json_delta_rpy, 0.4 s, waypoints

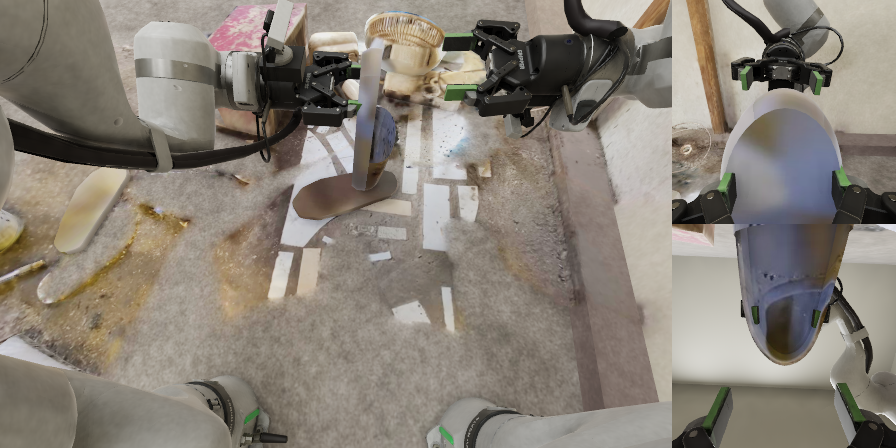R 492 -109 374, 2 100 -5, -100 2 -8, 90. L 491 -9 330, -1 -100 -3, -100 1 2, 76. Camera 72 -2 700, 44 7 -90, 8 -100 -4

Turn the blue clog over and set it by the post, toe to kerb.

{"right": {"position": {"x": 8.0, "y": 18.0, "z": 6.8}, "rotation": {"roll": 2.6, "pitch": 3.7, "yaw": 1.0}}, "left": {"position": {"x": 10.1, "y": -1.2, "z": 6.6}, "rotation": {"roll": -2.0, "pitch": -1.2, "yaw": 0.5}, "grip": 0.39}}
